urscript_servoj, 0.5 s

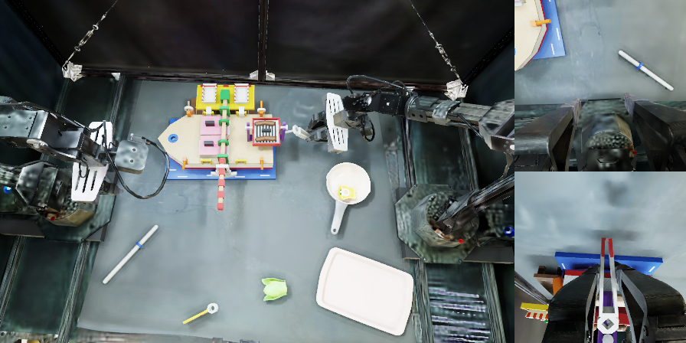R joints -45 3 38 40 31 97, 214 -138 70, 2 50 -87, -99 -11 -9, 14. L joints -1 -37 33 1 84 -1, 9 276 235, 0 -17 -99, -100 0 0, 45. Camera -208 -18 899, 35 2 -94, 6 -100 0
servoj([-0.7877, 0.0503, 0.6606, 0.7020, 0.5469, 1.6977]) # right
rq_move(199) # right
servoj([-0.0119, -0.6518, 0.5702, 0.0122, 1.4629, -0.0212]) # left
rq_move(73) # left

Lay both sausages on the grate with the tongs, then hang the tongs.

servoj([-0.7862, 0.0578, 0.6553, 0.7020, 0.5454, 1.6977]) # right
rq_move(229) # right
rq_move(72) # left
